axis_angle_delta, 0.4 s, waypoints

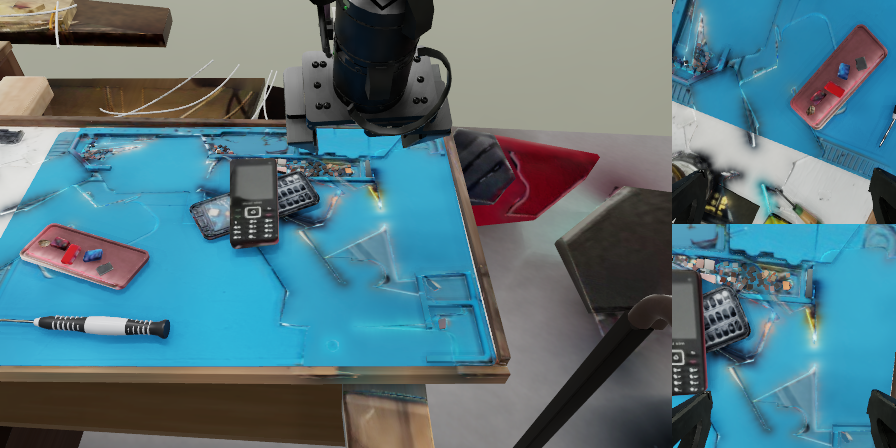R 316 -37 123, 36 3 -93, 14 -99 2, 81. L 273 327 151, 18 -31 -93, -90 -44 -2, 85. Camera -62 -29 429, 66 2 -75, 5 -100 2

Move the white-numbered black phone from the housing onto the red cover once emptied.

right position: 2.2 10.8 -4.7; rotation: 0.40 -0.73 0.56 1.7; gripper: 8.0
left position: -0.1 -2.5 -6.4; rotation: 0.00 0.07 -1.00 30.6; gripper: 8.5
